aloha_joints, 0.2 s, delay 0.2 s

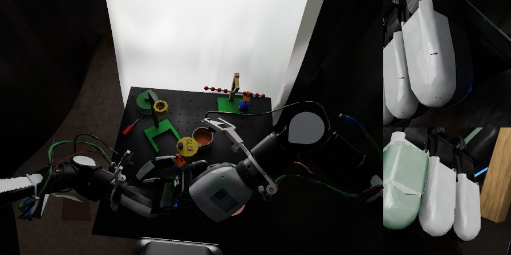R joints 7 -60 57 -119 83 -15, 320 -26 206, 15 13 -98, 73 -68 2, 17, tips 39 93 68, 39 51 73, 24 75 5, 40 72 -8, 55 71 -20. L joints 49 -67 74 73 -79 130, 369 23 149, 70 -70 -15, -71 -70 -6, 28, tips 19 -98 80, 17 -44 83, 14 -73 18, 31 -74 7, 48 -74 -3. Camera 138 -16 740, 51 3 -86, 7 -100 1
[0.849, -1.173, 1.292, 1.279, -1.382, 2.270, 0.29, 0.019, -0.098, 0.080, 0.017, -0.044, 0.083, 0.014, -0.073, 0.018, 0.031, -0.074, 0.007, 0.048, -0.074, -0.003, 0.126, -1.054, 0.992, -2.085, 1.443, -0.260, 0.17, 0.039, 0.093, 0.068, 0.039, 0.051, 0.073, 0.024, 0.075, 0.005, 0.040, 0.072, -0.008, 0.055, 0.071, -0.020]

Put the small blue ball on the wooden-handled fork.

[0.849, -1.173, 1.292, 1.279, -1.383, 2.270, 0.57, 0.018, -0.104, 0.081, 0.017, -0.039, 0.084, 0.014, -0.073, 0.018, 0.031, -0.074, 0.007, 0.048, -0.074, -0.003, 0.127, -1.054, 0.992, -2.086, 1.444, -0.260, 0.00, 0.039, 0.092, 0.068, 0.039, 0.050, 0.073, 0.024, 0.075, 0.005, 0.040, 0.072, -0.008, 0.055, 0.071, -0.020]
